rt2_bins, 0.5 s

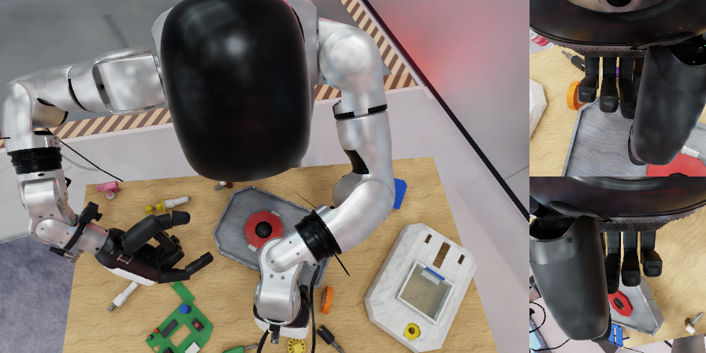R 149 -112 311, -27 96 12, 65 27 -71, 73, tips 9 63 197, -10 195 196, -14 78 131, -32 80 122, -51 87 115. L 220 40 227, -81 -8 -58, -58 18 79, 61, tips -51 -75 189, -71 -191 183, -50 -79 119, -66 -79 108, -83 -84 96. Camera 295 -6 895, -39 5 -92, 13 99 0

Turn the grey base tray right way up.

0 128 128 128 128 128 128 88 128 128 128 128 128 128 128 128 128 128 128 128 128 128 128 125 131 130 137 142 129 186 125 118 132 128 144 130 128 128 128 128 128 128 128 128 128
